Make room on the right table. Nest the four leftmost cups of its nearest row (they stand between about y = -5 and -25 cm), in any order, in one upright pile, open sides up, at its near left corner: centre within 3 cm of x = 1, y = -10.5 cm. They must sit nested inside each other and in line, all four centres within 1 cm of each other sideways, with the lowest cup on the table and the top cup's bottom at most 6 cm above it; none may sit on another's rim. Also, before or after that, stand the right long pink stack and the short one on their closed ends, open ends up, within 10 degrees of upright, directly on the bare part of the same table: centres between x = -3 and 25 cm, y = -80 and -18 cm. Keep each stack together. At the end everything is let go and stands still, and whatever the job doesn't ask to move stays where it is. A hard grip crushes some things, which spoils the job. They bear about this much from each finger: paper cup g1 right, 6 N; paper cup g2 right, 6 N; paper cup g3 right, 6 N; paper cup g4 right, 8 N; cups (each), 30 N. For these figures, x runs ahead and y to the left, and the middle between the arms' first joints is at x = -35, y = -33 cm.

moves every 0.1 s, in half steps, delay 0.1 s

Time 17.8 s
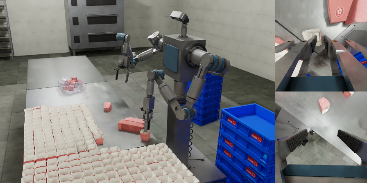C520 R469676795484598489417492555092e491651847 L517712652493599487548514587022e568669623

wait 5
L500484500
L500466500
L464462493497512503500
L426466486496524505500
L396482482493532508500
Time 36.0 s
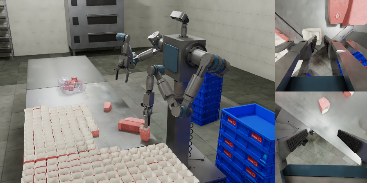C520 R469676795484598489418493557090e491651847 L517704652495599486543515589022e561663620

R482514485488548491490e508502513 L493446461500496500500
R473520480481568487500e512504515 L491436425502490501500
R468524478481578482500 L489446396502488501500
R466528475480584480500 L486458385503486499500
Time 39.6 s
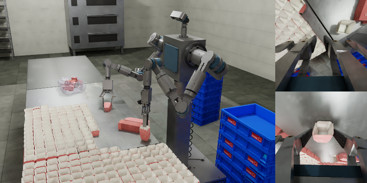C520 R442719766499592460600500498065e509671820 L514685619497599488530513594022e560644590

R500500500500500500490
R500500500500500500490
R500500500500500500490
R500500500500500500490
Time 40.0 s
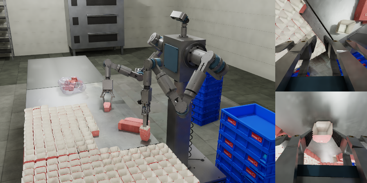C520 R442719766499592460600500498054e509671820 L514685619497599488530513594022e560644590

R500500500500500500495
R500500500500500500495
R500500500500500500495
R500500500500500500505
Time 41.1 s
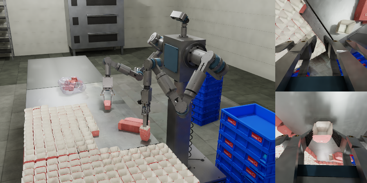C520 R442713765500592460599507515054e507670821 L514685619497599488530513594022e560644590

R492490499498416542500
R492496499498418548500
R494496498494420551500
R496496499496424554500
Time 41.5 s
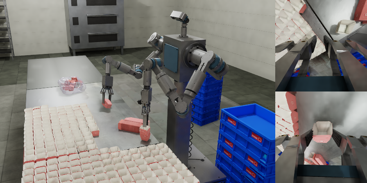C520 R441711764496590458570533563054e506668829 L514685619497599488530513594022e560644590

R494496500495428556500
R494496500496428558500
R494496500497430561500
R494496498500434564500
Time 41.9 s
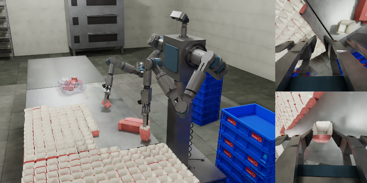C520 R439709764483584448497553585054e515669843 L514685619497599488530513594022e560644590

R496498499504436565500
R496500499506440566500
R494502498505442568500
R494504498500458559500
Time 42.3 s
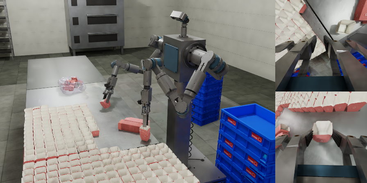C520 R438709763471574439434531569054e526668855 L514685619497599488530513594022e560644590

R494506500494476551500
R498516499494488534500
R500522500493496519500
R501522498497498509500
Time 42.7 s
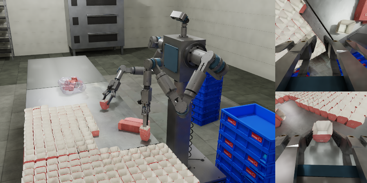C520 R436711763460561431416507555054e540668861 L514685619497599488530513594022e560644590

R500526500
R500514500500500500527
R500504500498500499527
R500500500500500500519
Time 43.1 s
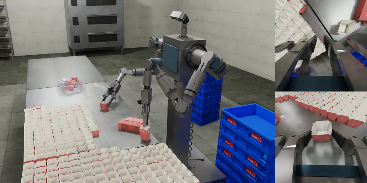C520 R436714763459559431416505554068e543669860 L514685619497599488530513594022e560644590

hold
hold
hold
hold
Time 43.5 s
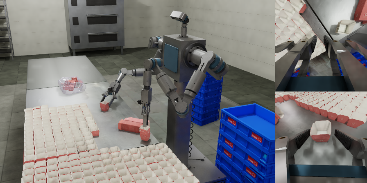C520 R436714763459559431416505554078e543669860 L514685619497599488530513594022e560644590

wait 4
R505486508
R511472517
R523442532
R533418544502496501500
R556434497519480507500
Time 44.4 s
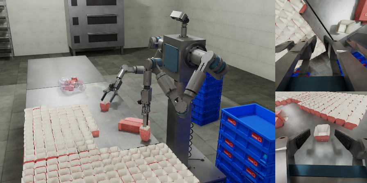C520 R439705767459559430416505554078e543666864 L514685619497599488530513594022e560644590

R575456444532466512500
R578470418538458514500
R576478413540458514500
R576480406535456515500
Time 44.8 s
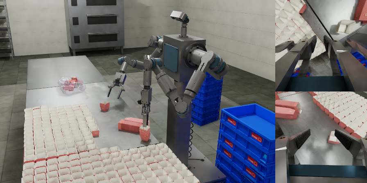C520 R456697756471572437405490531078e529663864 L514685619497599488530513594022e560644590

R575484404534454512500
R576488402533452510500
R578490401531448509500
R578494401527448508500
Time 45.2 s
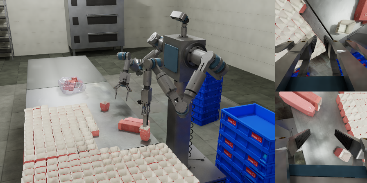C520 R471695739484583447402480499078e507665844 L514685619497599488530513594022e560644590

R580498401526448505500
R582504402525446502500
R582506402523446502500
R581514404520446499500e496468358
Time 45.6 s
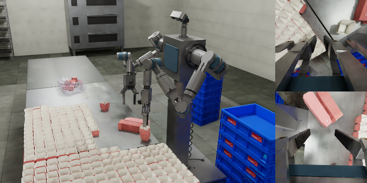C520 R489696716501593463414482453078e492659809 L514685619497599488530513594022e560644590

R581520404518446496500e515468359
R579528409517448493500
R576532413515450495500
R562530429510462495500
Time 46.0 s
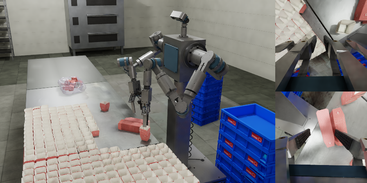C520 R505701697515597480439493421078e493652782 L514685619497599488530513594022e560644590

R550526444508470495500e541478421
R532520465506478496500e539490444
R524512475503488497500
R510506489
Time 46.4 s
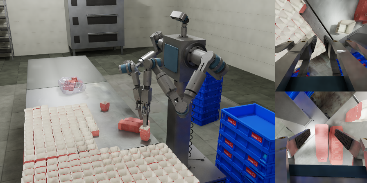C520 R515706686522597488457499410078e499647768 L514685619497599488530513594022e560644590

R503502497
hold
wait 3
R515500495500498500495
R527500491500498500495
